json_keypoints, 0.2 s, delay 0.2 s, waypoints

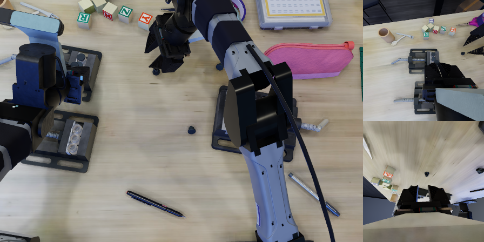R 452 2 58, -3 41 -91, -95 -28 -10, 37. L 401 177 103, 74 -13 -66, -18 -98 -1, 15. Camera 8 -2 859, 33 -7 -94, -1 -100 7
{"right": {"points": [456.0, -46.9, 167.4, 479.6, 10.5, 60.8, 425.1, -5.8, 55.2]}, "left": {"points": [312.7, 191.9, 182.5, 398.0, 159.6, 102.6, 404.2, 193.9, 102.9]}}

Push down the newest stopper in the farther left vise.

{"right": {"points": [453.4, -46.3, 156.2, 477.4, 3.7, 46.0, 421.9, -11.5, 42.1]}, "left": {"points": [316.6, 194.2, 169.1, 400.6, 163.6, 87.6, 406.0, 193.3, 87.7]}}
